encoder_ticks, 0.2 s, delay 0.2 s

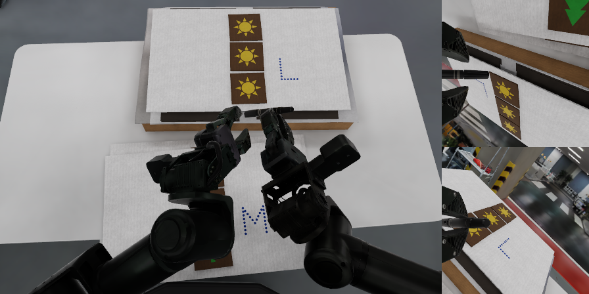R joints -25 -48 64 -126 -80 -34 -60, 499 -131 205, 91 5 -40, -25 -71 -66, 15. L joints -21 8 -53 -119 119 -66 52, 487 -67 187, 69 -39 -61, 73 36 58, 36. Camera 168 -16 867, 36 0 -93, 1 -100 1
1765,1504,2781,614,1141,1666,1363,15,1809,2137,1448,690,3404,1300,2641,36

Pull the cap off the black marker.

1764,1505,2781,612,1141,1665,1365,0,1806,2131,1454,707,3421,1311,2625,38
